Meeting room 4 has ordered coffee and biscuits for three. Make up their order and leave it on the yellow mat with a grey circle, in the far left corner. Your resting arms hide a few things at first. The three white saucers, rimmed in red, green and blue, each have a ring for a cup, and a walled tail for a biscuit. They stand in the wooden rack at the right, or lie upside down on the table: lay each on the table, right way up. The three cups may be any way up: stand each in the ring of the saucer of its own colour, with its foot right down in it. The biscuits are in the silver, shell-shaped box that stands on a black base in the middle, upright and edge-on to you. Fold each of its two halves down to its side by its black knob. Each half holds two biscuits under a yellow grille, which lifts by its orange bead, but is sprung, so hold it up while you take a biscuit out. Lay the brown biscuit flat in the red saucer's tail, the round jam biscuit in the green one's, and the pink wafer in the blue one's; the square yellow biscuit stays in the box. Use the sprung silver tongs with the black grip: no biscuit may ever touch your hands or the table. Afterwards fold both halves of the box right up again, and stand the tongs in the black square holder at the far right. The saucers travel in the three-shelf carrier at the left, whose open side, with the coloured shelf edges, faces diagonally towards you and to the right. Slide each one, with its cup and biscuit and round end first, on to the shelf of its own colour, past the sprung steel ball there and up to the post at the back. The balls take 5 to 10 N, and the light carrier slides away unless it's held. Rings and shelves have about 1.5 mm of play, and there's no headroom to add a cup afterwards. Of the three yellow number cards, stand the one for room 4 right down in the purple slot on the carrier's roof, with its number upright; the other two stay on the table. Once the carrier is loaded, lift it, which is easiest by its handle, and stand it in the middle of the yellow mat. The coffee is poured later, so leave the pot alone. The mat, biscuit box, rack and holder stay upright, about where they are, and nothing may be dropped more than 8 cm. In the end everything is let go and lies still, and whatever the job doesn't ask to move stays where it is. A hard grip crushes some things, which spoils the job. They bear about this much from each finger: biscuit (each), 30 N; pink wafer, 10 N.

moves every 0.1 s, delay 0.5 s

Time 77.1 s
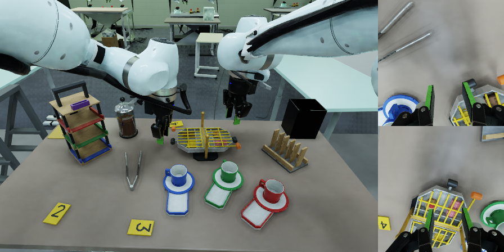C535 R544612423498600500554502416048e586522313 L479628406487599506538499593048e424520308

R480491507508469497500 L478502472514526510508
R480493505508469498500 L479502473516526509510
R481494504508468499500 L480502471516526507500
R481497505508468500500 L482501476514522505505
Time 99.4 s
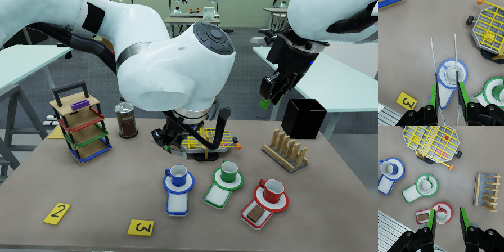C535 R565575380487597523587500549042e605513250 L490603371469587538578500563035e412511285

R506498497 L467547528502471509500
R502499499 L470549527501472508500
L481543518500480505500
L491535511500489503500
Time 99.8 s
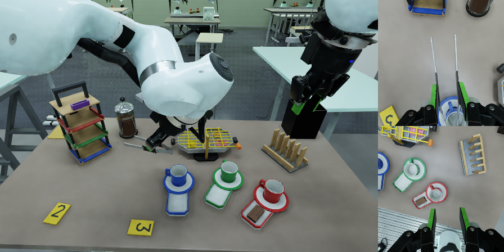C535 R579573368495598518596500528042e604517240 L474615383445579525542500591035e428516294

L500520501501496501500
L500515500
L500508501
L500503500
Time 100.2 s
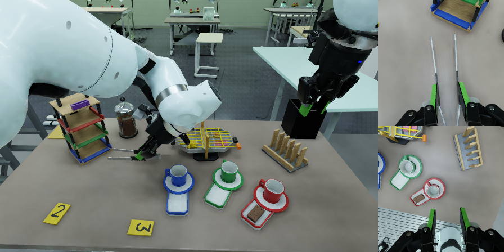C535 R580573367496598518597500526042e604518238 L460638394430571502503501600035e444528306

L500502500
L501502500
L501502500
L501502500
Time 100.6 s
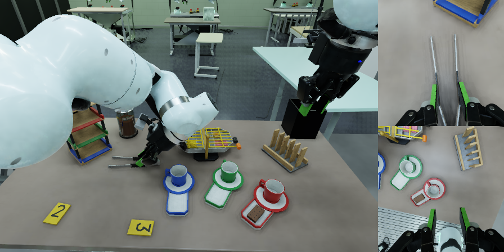C535 R580572367496598518597499526042e604518238 L460642395429571501501500600035e448532310

L500502500
L500502500
L500502500
L500502500
L500502500
L500502500
L500502500
L500502500499500500527
L500502500499500500527
R492504502501497501500 L500501500500500500524
R484508504502495501500 L500498500500500500514
R464519510505489502500 L502488500
R450527513507484503500 L503482499
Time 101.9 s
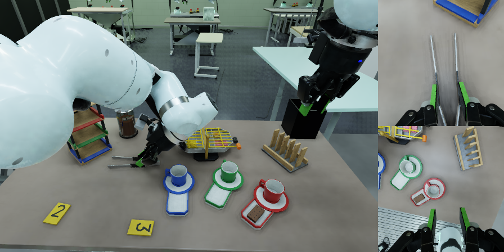C535 R580572367496598518597499526042e604518238 L460642395430571501501500600037e448532310

R440532516509482505500 L505467498500503500500
R442531516509481505500 L504457497500506499500
R441530516508481505500 L494453491499517495500
R440531516507481506500 L483458485498527491500
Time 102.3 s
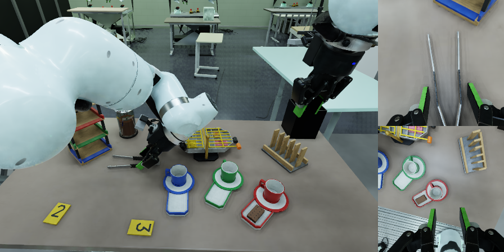C535 R570577370492597521593500537042e606517241 L460641395430571500500501600062e447531309

R440530517507481507500 L476466481498531489500
R441530517507481507500 L476467482497531489500
R440529516506481507500 L479468485496530491500
R439529516505481508500 L480468484495530491500
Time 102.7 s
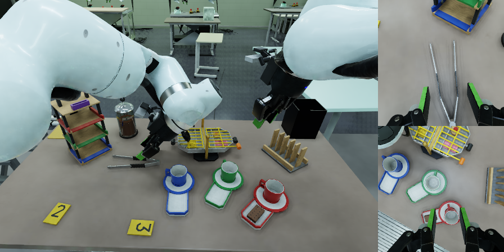C535 R548588375480594528581499559042e607514248 L462626394432573507512502599062e438524303

R440529517504481509509 L478467483494530492500
R440528517504481509509 L478467483493530492500
R440527517504481509512 L479468483492530494500
R440527517503481510500 L481468483491530495500
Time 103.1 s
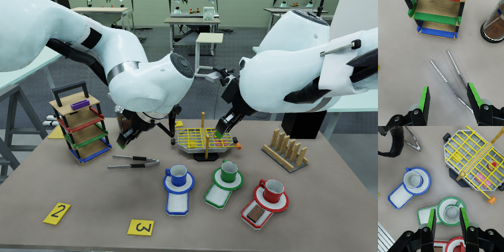C535 R523601381464589529560499580042e604511267 L454611387453583530555501583062e407512287

R441528517503482510507 L481468482490530496500
R440527517502482510500 L481467481489530497500
R448522514501484509500 L480467482489530498500
R457518513501486508500 L481466482489530499500
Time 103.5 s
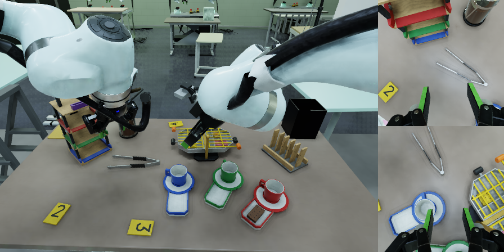C535 R497614386447582520535499594052e594513289 L445597380478590537586501551062e378515273

R474510510501491505500 L485471485491525500500
R482505506500495503500 L487476487492520500500
R493500503 L493485492495514500500
R499499501 L495490495497508500500
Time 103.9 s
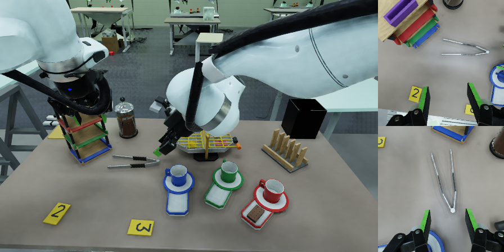C535 R473626392433574506509500600060e582522308 L437583373497596528600501508062e358524266

R502499501 L498497497499504500500
R502499501 L499499498
R501498501
R501499501
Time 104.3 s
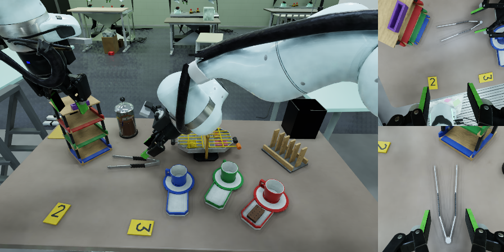C535 R465629394429571500500500600060e578528317 L431573368505598517597500476062e351530267

hold
hold
hold
hold
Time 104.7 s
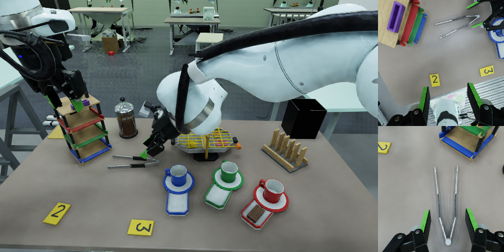C535 R465629394429571500500500600060e578529317 L431572368505598517597500474062e350530268

hold
hold
R497507500
R493515500
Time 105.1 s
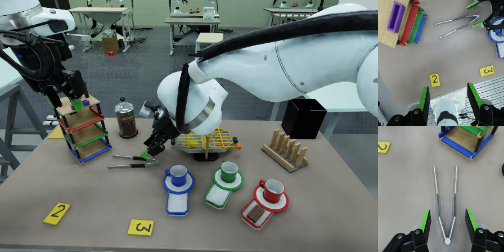C535 R465630394429571500500500600060e577530318 L431572367505598517596499474062e350530268

R488526500500501501500
R485530501
R487523502
R490515502
R495504502500500500477
R499502501500501500477
R499500501500501500481
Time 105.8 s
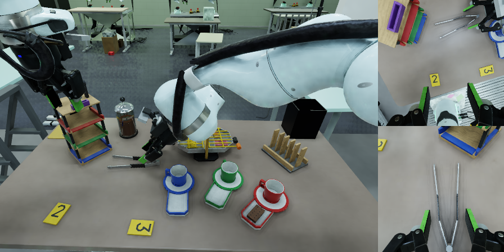C535 R462638394429570500501500600060e575532321 L431572367505598517596499474062e350530268

R499500500500500500491
hold
hold
hold
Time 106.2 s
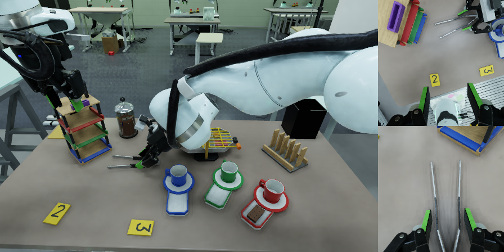C535 R459642394429570501501500600045e573536324 L431572367505598517596499474062e350530268

R500492500
R500483500
R508463501500500498500
R518451502500500497500
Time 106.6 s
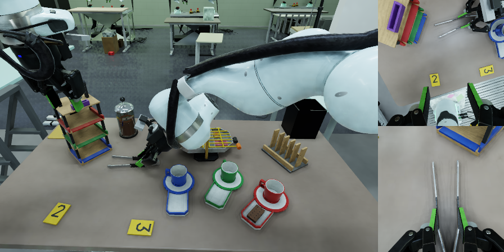C535 R459642394429570501501500600037e573535323 L431572367505598517596499474062e350530268

R535446506500499494500
R546450509500499492500
R553456511499499490500
R552457510499499490500
R554461511500499489500
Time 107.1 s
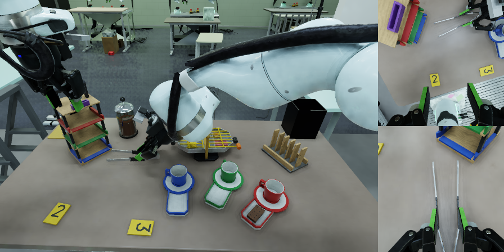C535 R464626396431572501501499600037e578529317 L431572367505598517596499474062e350530268

R558465513500499489500
R560470514500499489500
R561473515500499489500
R563479515500500488500
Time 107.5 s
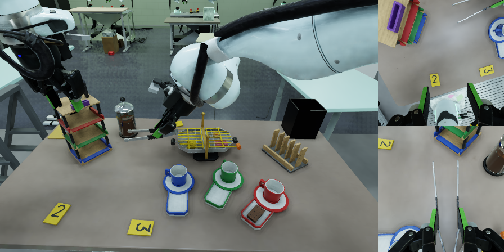C535 R485606401441581500499499600037e587519307 L431572367505598517596499474062e350530268

R563481514500499488500
R565487515500499488500
R566490516500499488500
R566499517500499488500
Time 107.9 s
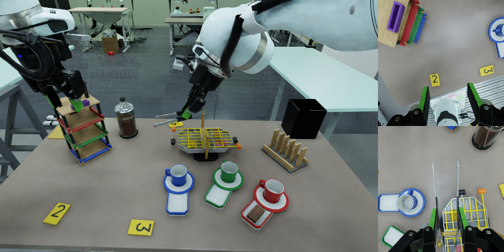C535 R508595406453588500498498600037e594515302 L431572367505598517596499474062e350530268

R565505517500498488500
R563515516500498488500
R561522517501499489500
R551523514501499491500
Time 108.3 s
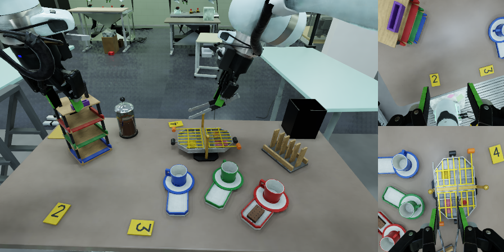C535 R539589414471596500497499600037e598514301 L431572367505598517596499474062e350530268

R543520512501499492500
R526513507500499495500
R516508505501499497500
R506503502
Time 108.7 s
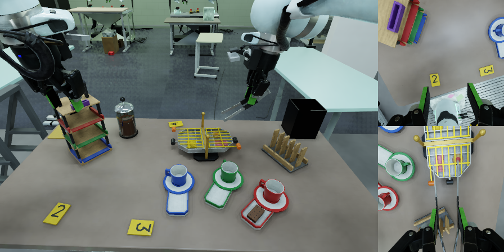C535 R566596420488599500495499600037e601515303 L431572367505598517596499474062e350530268

R502501501
hold
hold
L508496505500498500500
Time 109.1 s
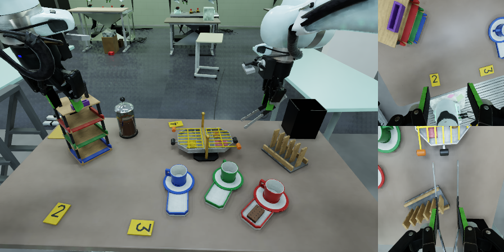C535 R577601423494600501495499600037e602516305 L431572367505598517596499474062e350530268

L515492510500497500500
L533484523501494500500
L546479533502491500500
L555483540503489501500
L556491540502488501500
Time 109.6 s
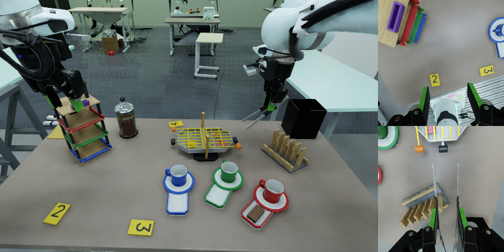C535 R577601423495600501494499600037e602516305 L432571368505598517597499475062e354527270

L555507540502489500500
L554517539503490499500
L557526532505502499500
L560527526506514499500
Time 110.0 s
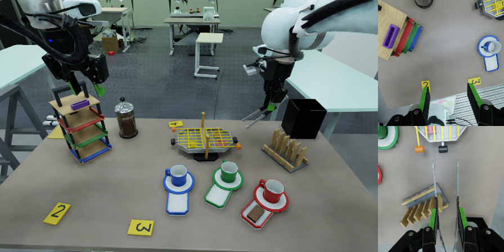C535 R577601423495600501494499600037e602516305 L449564379503598520599500487062e367519277

L557526518507525498500
L554525515507531497500
L553528510507532496500
L552532511507532496500
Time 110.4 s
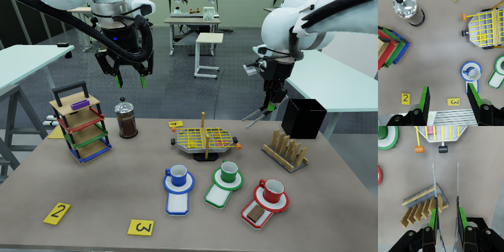C535 R577601423495600501494499600037e602516305 L476572395502596526600500492062e393511286

L554538512506532495496
L550537510504529494500
L532525509503519496500
L530525508503518496494
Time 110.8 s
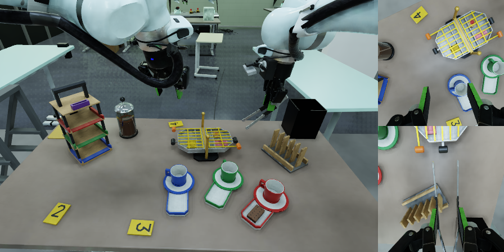C535 R577601423495600501494499600037e602516305 L496581399517594531589499455062e406511290

L520518505502514497494
L530531508502518495495
L523522507503514497500
L533532508502519495495
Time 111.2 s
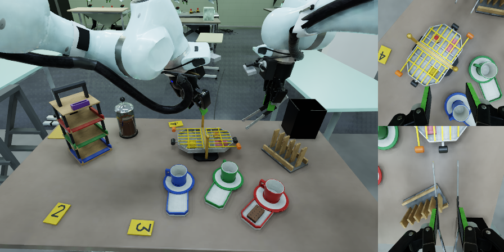C535 R577601423495600501494499600037e602516305 L516595402534590528565499424057e422514293

L540542509503526495495
L544546510501525493492
L537541512501520494500
L523520506501514496500
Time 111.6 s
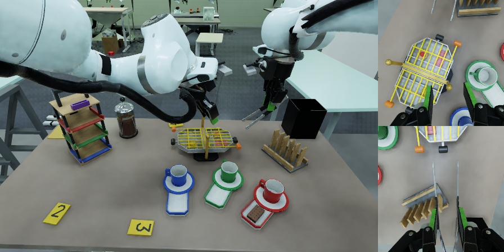C535 R577601423495600501494499600037e602516305 L528605403545587520542499409051e436520298

L512512504501508497500
L503507504501503499500
L501504502
L498502503
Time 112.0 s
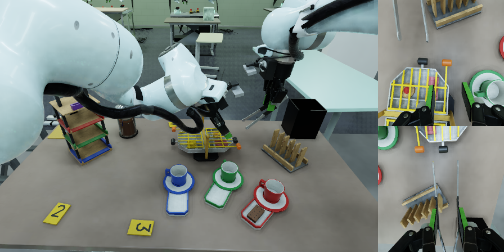C535 R577601423495600501494499600037e602516305 L543621405555583507512500401043e446528305

L498503502
L498503502
L498503502
L498502502
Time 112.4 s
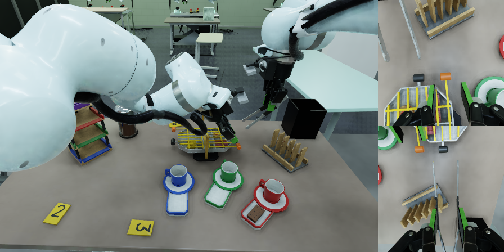C535 R577601423495600501494499600037e602516305 L546623406558582503505500400043e449533310

hold
hold
hold
L504507500
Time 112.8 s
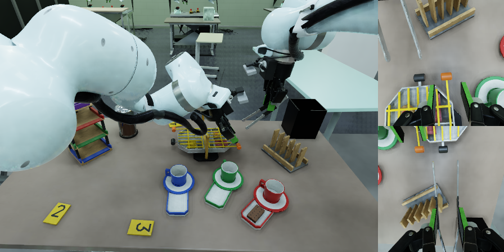C535 R577601423495600501494499600037e602516305 L546624406558582503505500400043e449533310

L508514500
L515523501
L519525501
L515519502
L510512502
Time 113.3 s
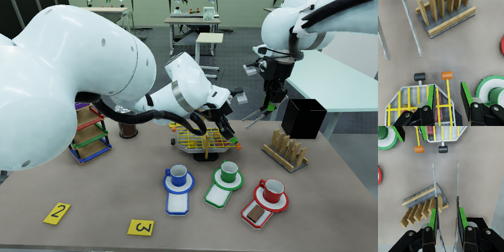C535 R577601423495600501494499600037e602516305 L546624406557582503505500400043e450534310

L504503501500500500460
L502501500500500500460
L500500500500500500460
L500500500500500500471
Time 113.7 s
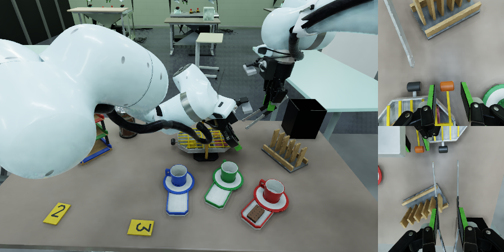C535 R577601423495600501494499600037e602516305 L552634406557582503505500400043e454538312

L500500500500500500477
L500500500500500500477
L499492500500500497477
L498485500500500495490
